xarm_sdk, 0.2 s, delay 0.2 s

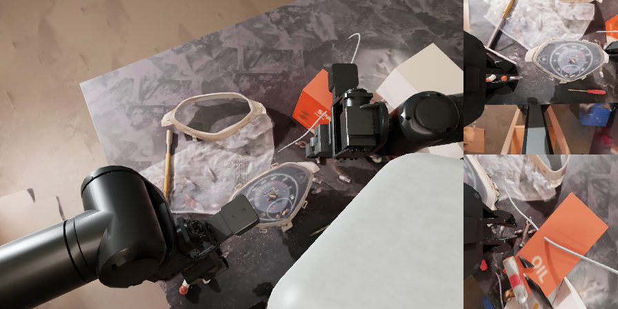R 289 -222 38, 9 -9 -99, -49 -87 3, 22. L 194 89 57, -14 -23 -96, -99 -3 15, 8. Camera 167 76 772, 28 -15 -95, -47 -88 0
right.set_servo_cartesian([288.9, -222.3, 37.6, 178.1, -7.2, -28.9])
right.set_gripper_position(203)
left.set_servo_cartesian([194.1, 89.0, 56.9, 171.1, -13.1, -86.0])
left.set_gripper_position(69)

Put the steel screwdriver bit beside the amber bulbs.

right.set_servo_cartesian([288.7, -221.3, 37.7, 178.2, -7.1, -28.9])
right.set_gripper_position(201)
left.set_servo_cartesian([176.3, 92.6, 17.2, 171.1, -12.3, -88.6])
left.set_gripper_position(0)
